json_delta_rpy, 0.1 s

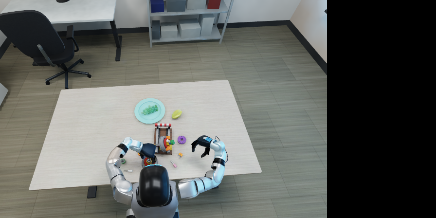R 228 -259 149, -63 53 -57, 65 76 -1, 46, tips -56 54 113, -54 109 120, -62 49 36. L 228 49 98, -14 10 -99, -47 -88 -2, 53, tips 5 50 125, 6 113 132, 42 42 54. Camera -154 -32 1215, 56 -3 -83, -7 -100 -1

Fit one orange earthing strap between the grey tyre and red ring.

{"right": {"grip": 0.50}, "left": {"position": {"x": 4.6, "y": 3.3, "z": 8.0}, "rotation": {"roll": 0.1, "pitch": -0.7, "yaw": 4.6}, "grip": 0.40, "thumb": {"thumb_x": -0.8, "thumb_y": 3.7, "thumb_z": -0.1}, "index": {"index_x": -0.6, "index_y": -2.4, "index_z": -0.2}}}
